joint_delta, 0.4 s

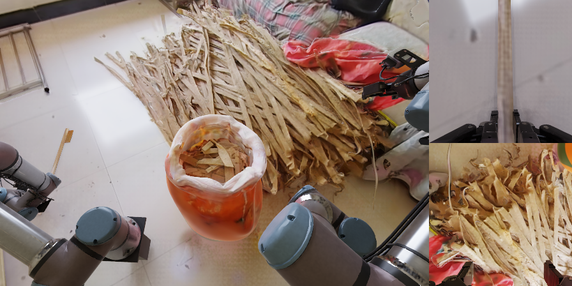R joints 46 -127 110 -95 -69 -42, 379 -442 745, 51 1 -86, -4 100 -1, 88. L joints 152 -22 102 -180 -102 236, 212 965 15, 25 6 -97, 10 -99 -3, 21. Camera -150 50 1265, 53 0 -85, 5 -100 2

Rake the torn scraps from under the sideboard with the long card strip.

L484494504517501546479
